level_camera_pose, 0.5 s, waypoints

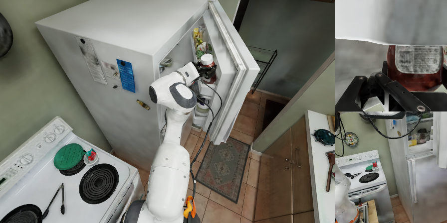R 198 427 643, 74 7 67, -67 18 72, 72. Camera 1056, 0 77 64, 100 -1 0
R550607411574507567433518572072

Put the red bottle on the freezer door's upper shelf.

R550608418567521571426520564033
